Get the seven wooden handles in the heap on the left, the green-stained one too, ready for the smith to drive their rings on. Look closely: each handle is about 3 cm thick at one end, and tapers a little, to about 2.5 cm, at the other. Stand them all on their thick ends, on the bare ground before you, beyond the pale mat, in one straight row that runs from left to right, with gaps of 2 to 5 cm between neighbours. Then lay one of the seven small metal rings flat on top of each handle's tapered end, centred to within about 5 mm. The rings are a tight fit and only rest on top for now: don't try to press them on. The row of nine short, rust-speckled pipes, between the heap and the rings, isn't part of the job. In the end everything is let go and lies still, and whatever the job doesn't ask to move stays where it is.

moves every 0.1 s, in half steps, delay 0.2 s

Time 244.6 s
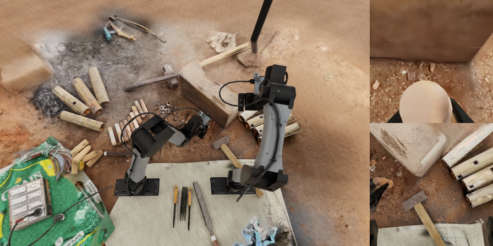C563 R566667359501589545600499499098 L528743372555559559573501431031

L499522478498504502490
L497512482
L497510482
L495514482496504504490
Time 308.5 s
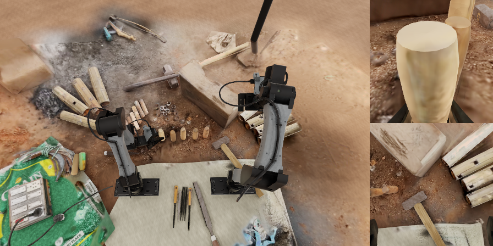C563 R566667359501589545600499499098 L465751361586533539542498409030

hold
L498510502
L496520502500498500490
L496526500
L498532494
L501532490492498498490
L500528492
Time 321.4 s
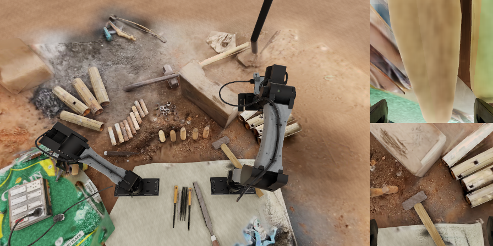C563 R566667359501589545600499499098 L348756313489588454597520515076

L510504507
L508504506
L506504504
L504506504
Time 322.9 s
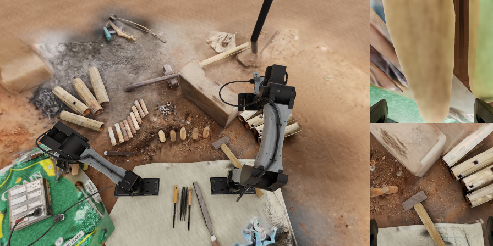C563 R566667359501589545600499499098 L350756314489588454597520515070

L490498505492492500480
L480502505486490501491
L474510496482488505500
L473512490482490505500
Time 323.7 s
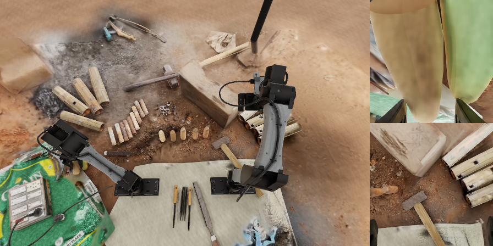C563 R566667359501589545600499499098 L352756316498585448596516522043

L476518493494500506500
L476518493494500506500
L476518493494500506500
L476518493494500506500
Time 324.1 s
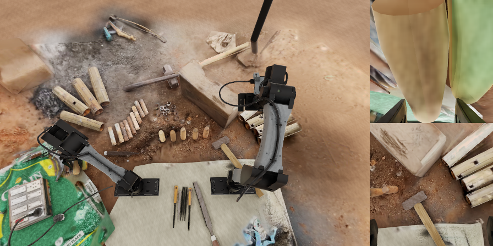C563 R566667359501589545600499499098 L352756316498585447596517523043

L478518493496500506500
L478518495496500504500
L478518495496500504500
L484518495
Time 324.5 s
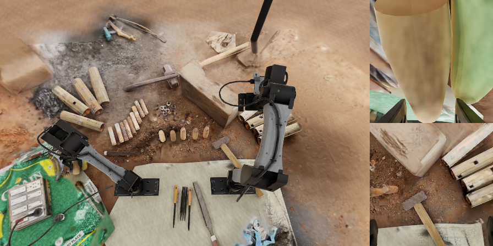C563 R566667359501589545600499499098 L351756315497584446596518522043

L490516495
L492516498
L492514498
L496512498
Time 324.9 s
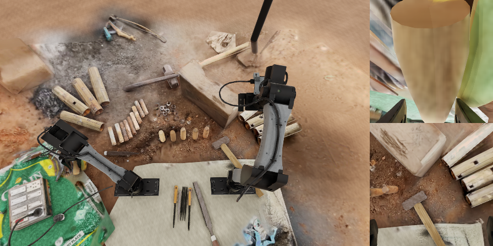C563 R566667359501589545600499499098 L349757315495583444595520522043

L498512498
L498512498
L498512498
L500510498
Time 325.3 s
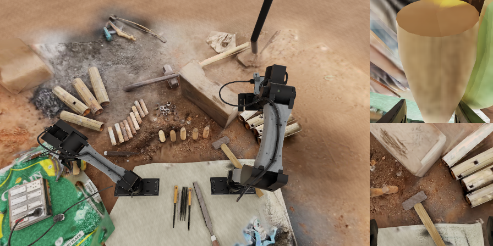C563 R566667359501589545600499499098 L349757315495583444595521522043

L500510498
L500510498
L500510498
L500510498
L500510498
L500510498
L500510498
L500510498
L500510498
L500510498500500498473
L502510498500500498473
L500502494498500498486
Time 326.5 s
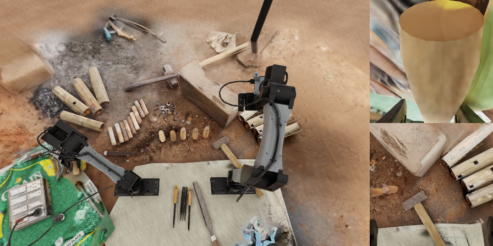C563 R566667359501589545600499499098 L349758316495584445595520522031

L500502494498500498486
L500502496500502498486
L492482498500500498490
L482464499
L483428511504502500490
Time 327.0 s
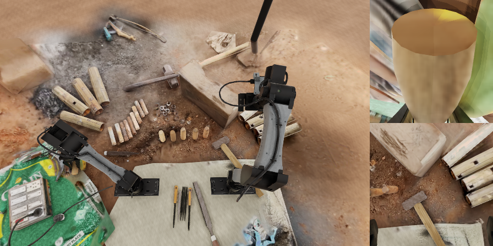C563 R566667359501589545600499499098 L349758316495584445595520522031

L485394517506504504490
L506378538518510505490
L520364563533514510490
L548374593552522507490
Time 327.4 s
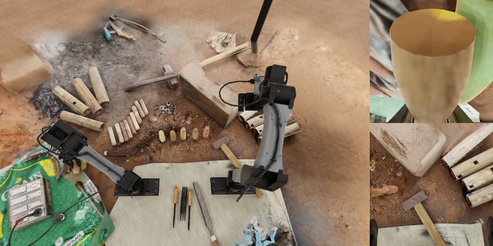C563 R566667359501589545600499499098 L352754318505586449596510525030

L582400605558528499490
L604434608565534492490
L614452607565536488490
L620458601567538486490
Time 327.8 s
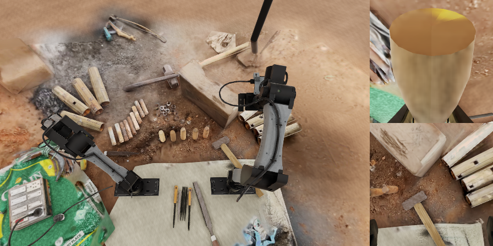C563 R566667359501589545600499499098 L363742334501597476598503518030

L620458599569538486490
L625460592569542486490
L627460584569544486490
L634462572569546484490
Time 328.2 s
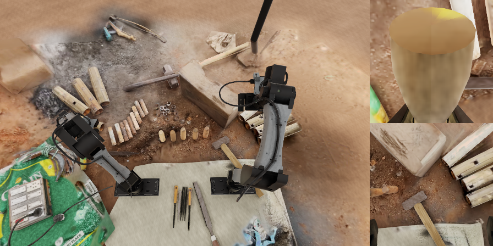C563 R566667359501589545600499499098 L382742351510599511600490500030

L638462564569548484490
L643464551569548484490
L648464539569550484490
L651468521569552482490
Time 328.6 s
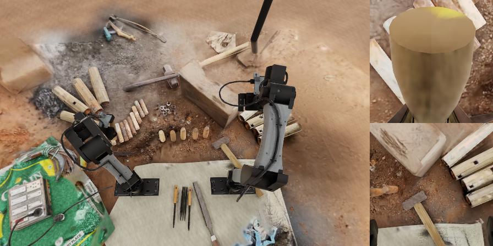C563 R566667359501589545600499499098 L404743362525588541595485473030

L652472507567552482490
L647484487563550482490
L642492474559548482490
L616510465545538485490
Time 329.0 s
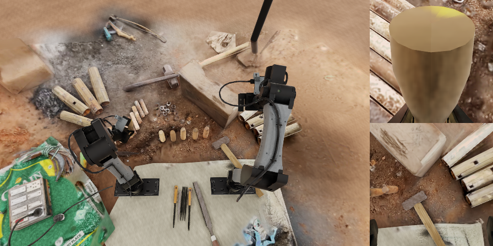C563 R566667359501589545600499499098 L428744365546565560583490446030

L599532458527530486490
L566540464513518491490
L544540475504510494490
L525530489
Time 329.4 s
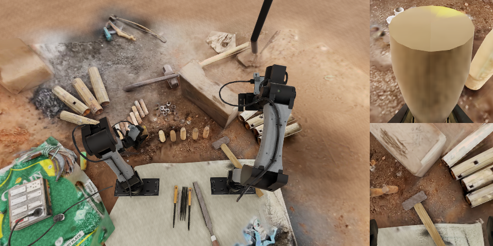C563 R566667359501589545600499499098 L444749360562548563572499430030

L514522495
L506508498
hold
L498494502
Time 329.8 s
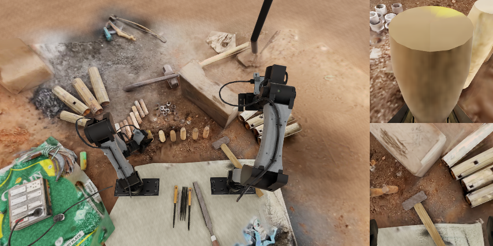C563 R566667359501589545600499499098 L448754359564546561570497429030

L498494502502498506490
L498494504504498506490
L496494504504498506490
L494496506502498506490
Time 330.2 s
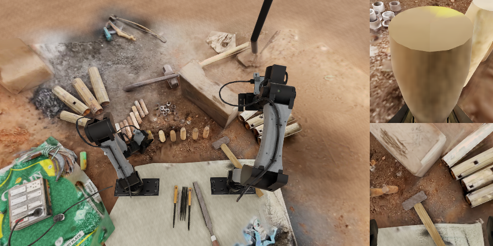C563 R566667359501589545600499499098 L449754358565546561570496429030

L494496506
L494496506
L496496504
hold
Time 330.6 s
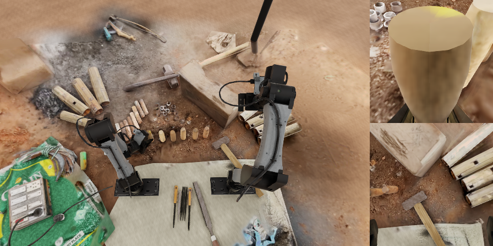C563 R566667359501589545600499499098 L448753359563547562571498429030

hold
hold
hold
L502504504504500498490
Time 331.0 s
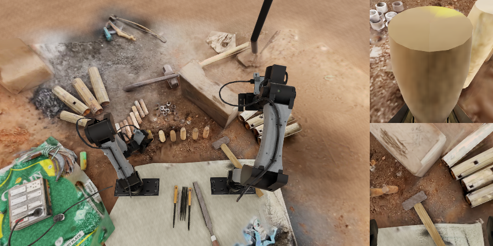C563 R566667359501589545600499499098 L448753359563547562571498430030

L504510508
L504520502500500494490
L506528494495500490490
L504526496497498490490
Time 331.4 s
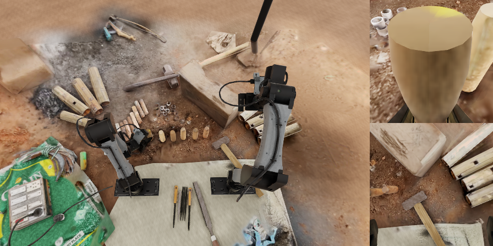C563 R566667359501589545600499499098 L447753361562545564571502429030

L504522498496500492490
L504522496495500490490
L502520498496500492490
L504516496496500492490
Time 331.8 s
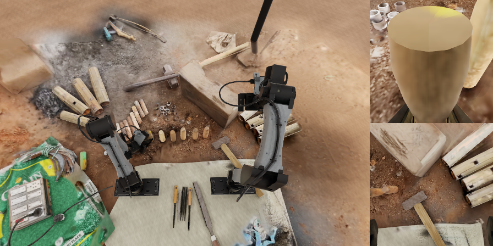C563 R566667359501589545600499499098 L448756360562545564571502430030

L502516496494500494490
L502516496494498496490
L502516496492498496490
L500516494492498496490
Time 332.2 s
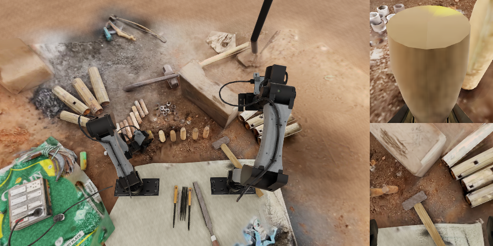C563 R566667359501589545600499499098 L448756361563543564570502429030

L500516494492498496490
L500516494492498496490
L500516494492498498490
L500516494494498500490
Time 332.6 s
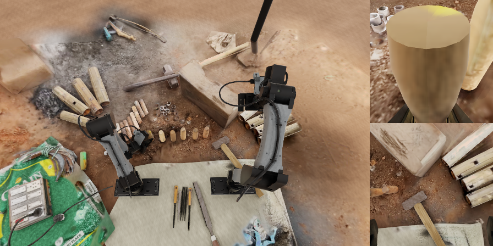C563 R566667359501589545600499499098 L448756361564542564570501429030

L500516494494498500490
L500516494492498500490
L500516494492498500490
L500516496492498502490
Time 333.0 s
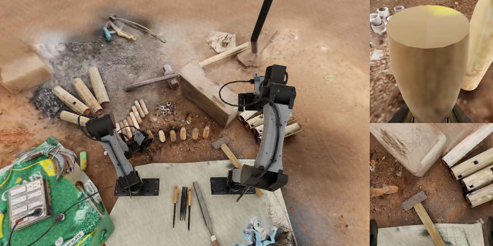C563 R566667359501589545600499499098 L448756361565541564570501429030

L500516496494498502490
L500514496494498502490
L500508496492498502490
L500502494492498502490
L500502496494498502524
L500502494496498502524
L500500496498498502516
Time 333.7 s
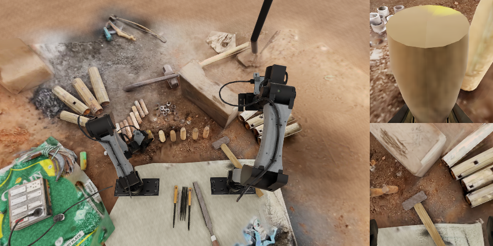C563 R566667359501589545600499499098 L448757361565542563571498429037

L502496496
L502496496
L504496496
L496490492
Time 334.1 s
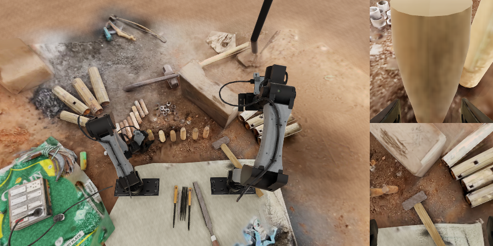C563 R566667359501589545600499499098 L447757361564544564571498430053

L491486487
L479478483
L465470480510502505500
L441466482513496509500
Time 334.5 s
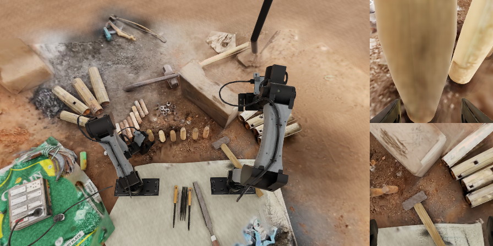C563 R566667359501589545600499499098 L448758357564546561572491431053

L418462491519492513500
L378462501519480519488
L349462507517470525488
L334464500514462529493
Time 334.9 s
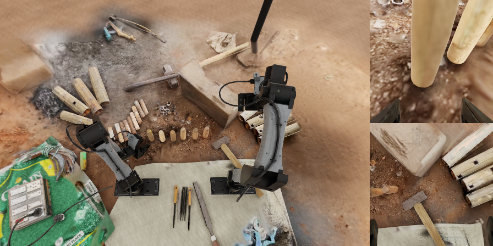C563 R566667359501589545600499499098 L437755351560549563578484439047

L330470488506458528500
L336476468497454524500
L336478456493452522500
L343476440489450519500
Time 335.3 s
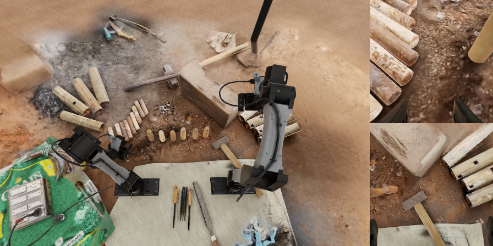C563 R566667359501589545600499499098 L412752348537553576592491462041

L348474429487450517500
L357474413485450515500
L360472403483448513500
L372474394483448511500
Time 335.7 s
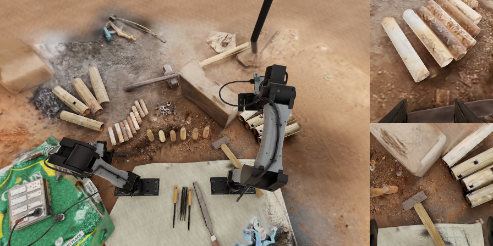C563 R566667359501589545600499499098 L389749337512561579599493491041

L384474391481448511500
L404478400484454507500
L417482411486460505500
L433494442490470505500
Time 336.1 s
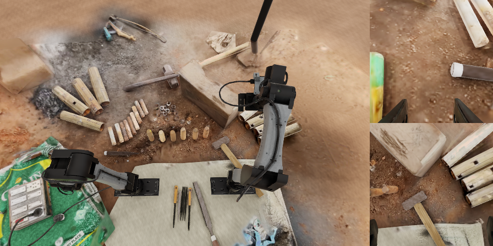C563 R566667359501589545600499499098 L372747320488568572598496520041

L446502467492476506500
L458512493496486504500
L472520506498490498500
L484520507500494496500
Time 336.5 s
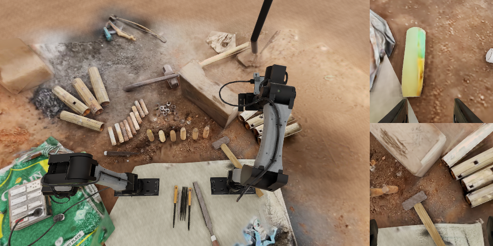C563 R566667359501589545600499499098 L364747313477571567594500533041

L488510505
L488502501
L490500499
L490500501
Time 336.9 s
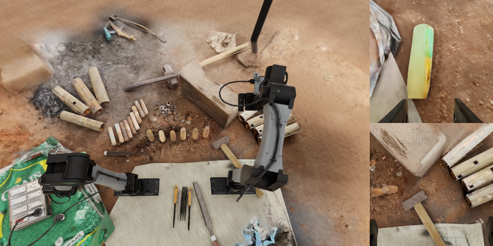C563 R566667359501589545600499499098 L363750314477572566594498535041

L490500499
L490498499
L492498500
L496498500
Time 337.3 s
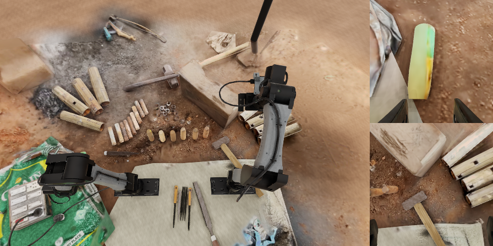C563 R566667359501589545600499499098 L362750314477572566594498535041

hold
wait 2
L498506506502502504508
L495512512501504510508
L494524526505508518500
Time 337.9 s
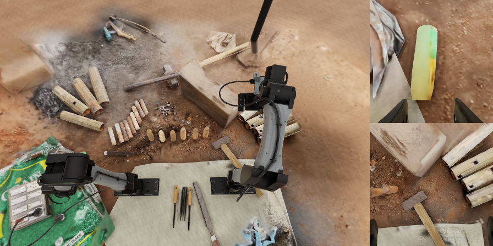C563 R566667359501589545600499499098 L361750314475571566594500535044

L498536536509512523500
L511546543511514517500
L517546543511514513500
L517540545508510504500
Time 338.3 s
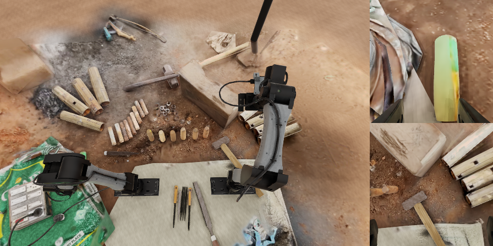C563 R566667359501589545600499499098 L354754318465564568593518531048

L515540545506506496500
L518542537501502488500
L507534520499498488500
L496512506498496496500
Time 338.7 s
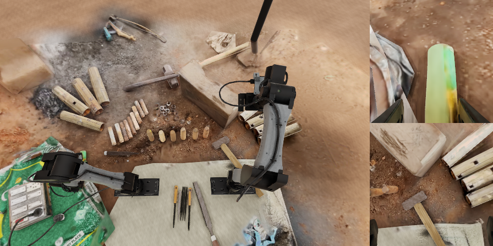C563 R566667359501589545600499499098 L355760326467560573594521526048

L494504502
L502504498
L502504500
L504504500
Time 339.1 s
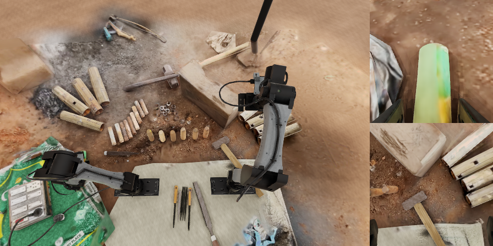C563 R566667359501589545600499499098 L354761327467560572594520527048

L504504500
L504504498
L504504498
L504504498
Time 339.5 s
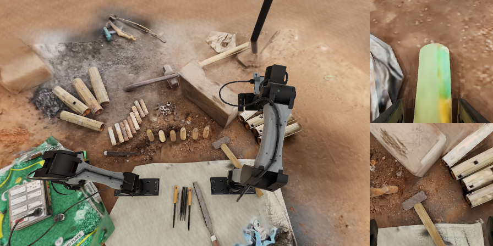C563 R566667359501589545600499499098 L354761327466561572594520527048

L504504498
L504502500
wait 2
L504502500500500498467
L504500500500500498467
L502500500500500498485
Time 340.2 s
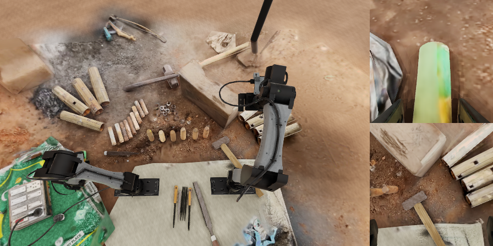C563 R566667359501589545600499499098 L354761327466561572594520527031

L504500500500500498485
L502500500502500498485
L494480504
L488460507
L489428517502498494490
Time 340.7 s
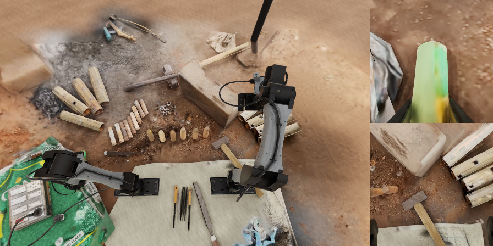C563 R566667359501589545600499499098 L355761327468562572595517528031

L484398525504496492490
L493388544511490477490
L506398558514482461490
L530418570514474441490
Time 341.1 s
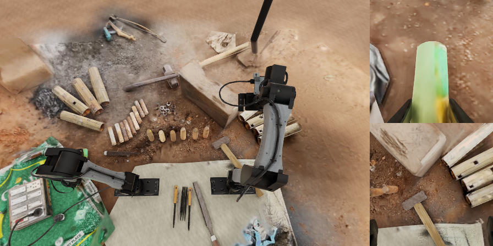C563 R566667359501589545600499499098 L359753330476566572596503529031

L544430573510468430490
L548436569504464426490
L548440567500460426490
L550444563494458426490
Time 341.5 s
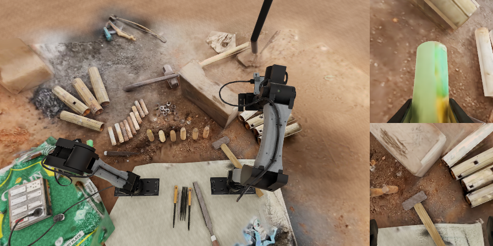C563 R566667359501589545600499499098 L372747341497570571585464539031

L554448561488456425490
L559450556482454427490
L561450554476454428490
L563452548470452432490
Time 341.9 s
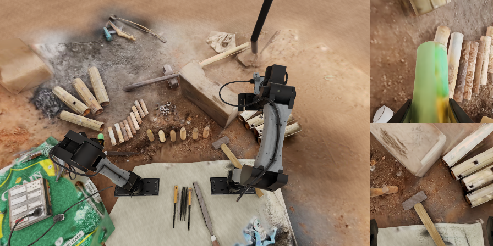C563 R566667359501589545600499499098 L387743349519574565553437556031

L563454546466452434490
L568458538458450437490
L570460534454450439490
L572464528447450445490
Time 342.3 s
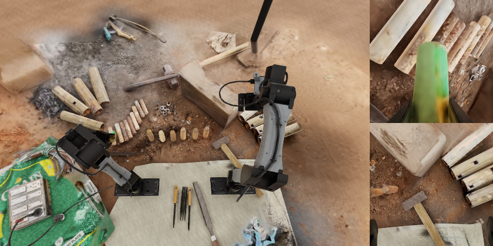C563 R566667359501589545600499499098 L403741354538576553513439578031

L573468524443450450490
L575480521441450456490
L575490515436450460490
L565514512444456469490
